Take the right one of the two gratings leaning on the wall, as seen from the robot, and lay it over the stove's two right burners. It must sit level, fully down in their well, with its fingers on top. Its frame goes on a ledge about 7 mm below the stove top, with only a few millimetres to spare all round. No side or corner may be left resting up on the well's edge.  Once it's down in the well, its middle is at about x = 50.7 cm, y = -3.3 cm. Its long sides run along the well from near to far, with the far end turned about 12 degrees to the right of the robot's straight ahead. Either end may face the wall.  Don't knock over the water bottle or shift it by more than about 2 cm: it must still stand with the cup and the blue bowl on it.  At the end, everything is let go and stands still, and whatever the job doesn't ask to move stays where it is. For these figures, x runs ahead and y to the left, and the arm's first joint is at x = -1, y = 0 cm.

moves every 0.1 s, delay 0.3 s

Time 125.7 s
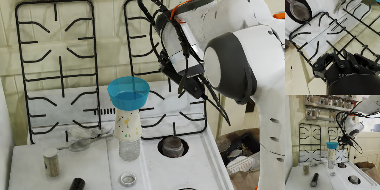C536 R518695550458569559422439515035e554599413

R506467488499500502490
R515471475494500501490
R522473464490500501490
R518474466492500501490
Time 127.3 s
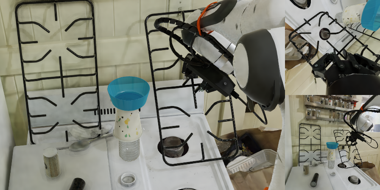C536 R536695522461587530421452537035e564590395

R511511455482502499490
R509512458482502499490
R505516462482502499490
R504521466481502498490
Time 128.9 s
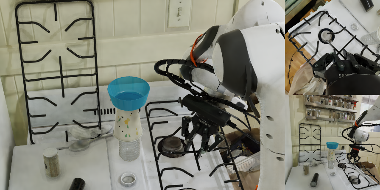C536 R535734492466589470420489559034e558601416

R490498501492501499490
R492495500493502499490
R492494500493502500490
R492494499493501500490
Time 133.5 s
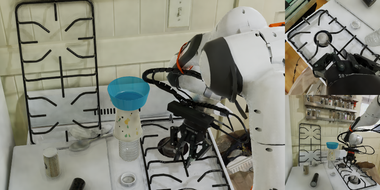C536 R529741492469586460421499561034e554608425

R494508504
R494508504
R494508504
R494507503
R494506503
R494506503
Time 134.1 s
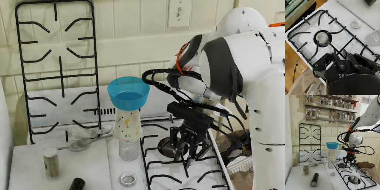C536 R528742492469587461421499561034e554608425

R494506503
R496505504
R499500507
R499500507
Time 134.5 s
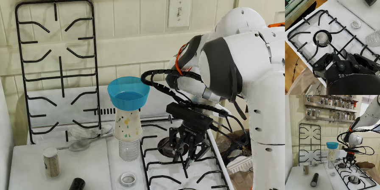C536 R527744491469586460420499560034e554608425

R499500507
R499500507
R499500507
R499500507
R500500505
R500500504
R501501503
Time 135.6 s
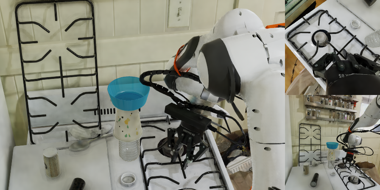C536 R527744493468586460420498560034e553609426

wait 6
R501500501501500500527
R501500501501500500527
R501500501501500500527
R503499499500501498520
R503497498499501497511
R503496498
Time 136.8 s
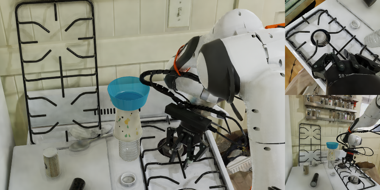C536 R526745493467586461420496559054e553610426

R503496498
R503496497
R503496497
R503496497
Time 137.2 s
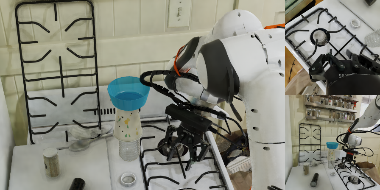C536 R526745494467586461420496560061e553610427

R502496497
R501496497
R500497497
R504488501
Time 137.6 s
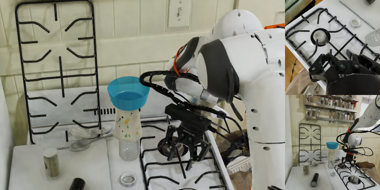C536 R527744494469587461420498560061e553610426

R507479505
R511459511
R513442516
R511438516
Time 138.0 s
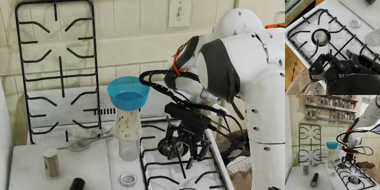C536 R528741494470587461420499560061e554608425

R508442513
R505463507
R502483503
R501498501
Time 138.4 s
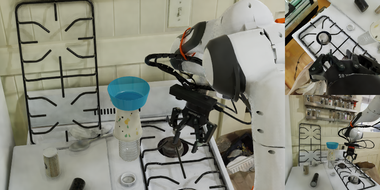C536 R531723498470587461420499560061e556604421

R500505501
R500506501
R500506502
R499505502
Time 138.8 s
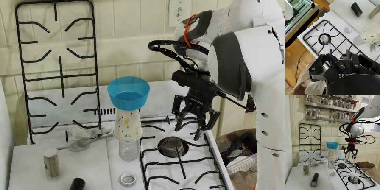C536 R532719498469587461420499560061e557602419

R499503502
R498501503
R498499504
R498499503
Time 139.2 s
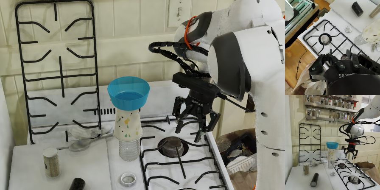C536 R532721498469587460420499560061e557603419

R499499502
hold
hold
hold
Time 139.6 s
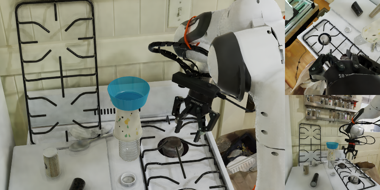C536 R532721499469587461420499560061e557603420

hold
hold
hold
hold
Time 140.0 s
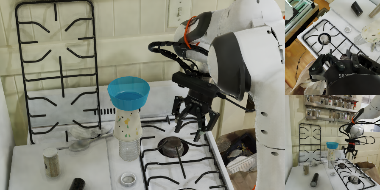C536 R532721499469587461420499560061e557603420

hold
hold
hold
hold
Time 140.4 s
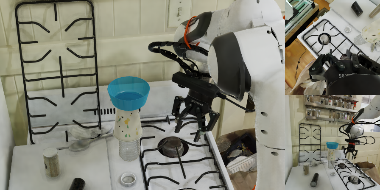C536 R532721499469587461420499560061e557603420

hold
hold
hold
hold
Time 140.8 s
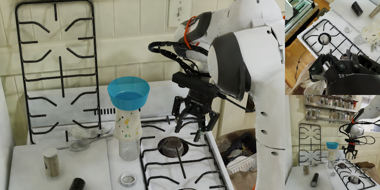C536 R532721499469587461420499560061e557603420

done
